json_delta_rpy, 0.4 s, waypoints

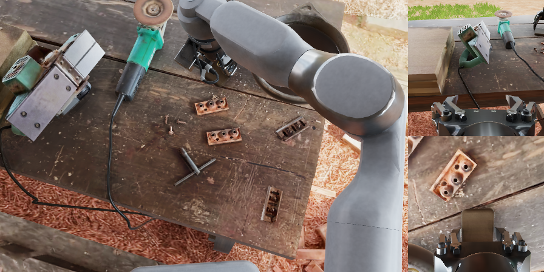R 664 -107 20, 19 -17 -97, 64 77 -1, 60. L 300 442 145, 75 -31 -59, -40 -92 -1, 88. Camera 112 -33 861, 40 -2 -92, -6 -100 0

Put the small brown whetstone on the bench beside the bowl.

{"right": {"position": {"x": -0.1, "y": -0.1, "z": -3.4}, "rotation": {"roll": 0.0, "pitch": 0.0, "yaw": 0.1}, "grip": 0.93}}
